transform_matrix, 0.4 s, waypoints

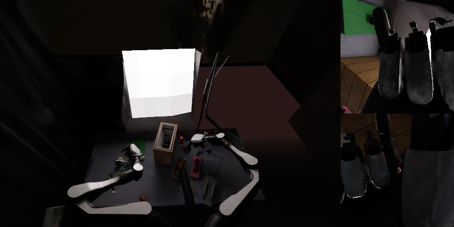R 457 -118 96, -51 37 -78, -68 -73 10, 55, tips 16 110 75, 17 31 81, 19 75 9, 38 72 0, 53 70 -9. L 340 355 201, 0 45 -90, 100 -6 -2, 53, tips 27 -114 71, 28 -35 74, 21 -77 4, 37 -74 -6, 52 -73 -17. Camera -126 69 1165, 67 -1 -74, 0 -100 1
right matrix: 0.533 -0.679 -0.506 0.457 -0.579 -0.728 0.367 -0.118 -0.617 0.098 -0.781 0.096; gripper: 0.055; thumb: 0.016 0.110 0.075; index: 0.017 0.031 0.081; middle: 0.019 0.075 0.009; ring: 0.038 0.072 0.000; little: 0.053 0.070 -0.009
left matrix: 0.060 0.998 0.004 0.340 0.893 -0.055 0.446 0.355 0.445 -0.024 -0.895 0.201; gripper: 0.053; thumb: 0.027 -0.114 0.071; index: 0.028 -0.035 0.074; middle: 0.021 -0.077 0.004; ring: 0.037 -0.074 -0.006; little: 0.052 -0.073 -0.017

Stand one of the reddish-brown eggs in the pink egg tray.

right matrix: 0.130 -0.989 -0.063 0.527 -0.860 -0.144 0.489 -0.074 -0.493 -0.009 -0.870 0.095; gripper: 0.072; thumb: 0.015 0.113 0.075; index: 0.016 0.027 0.082
left gripper: 0.060
